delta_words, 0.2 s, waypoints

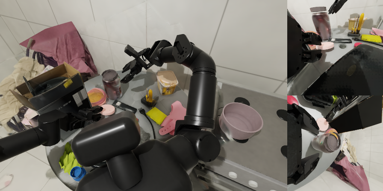R -158 648 761, -77 64 2, 2 0 100, 82. L -275 758 567, 34 64 69, -28 77 -57, 19. Camera 808, -1 73 68, 100 1 0

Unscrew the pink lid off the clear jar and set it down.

R right 0 L down 1 tipaway 0 close 19
